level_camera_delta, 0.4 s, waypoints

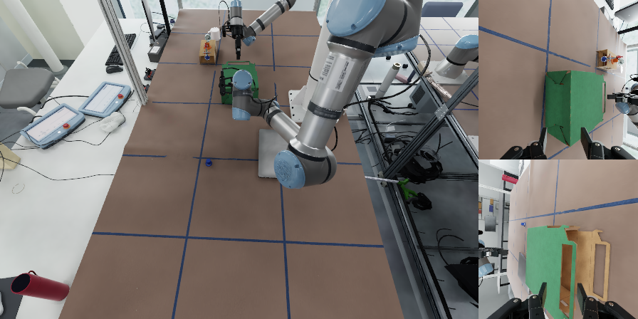R -9 868 1391, 3 60 -80, -4 80 60, 50. L 2 826 1021, -2 72 69, -2 -69 72, 55. Camera 1013, 0 82 58, 100 1 0

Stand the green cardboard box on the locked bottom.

R499519503500501500501 L500500500500500500499
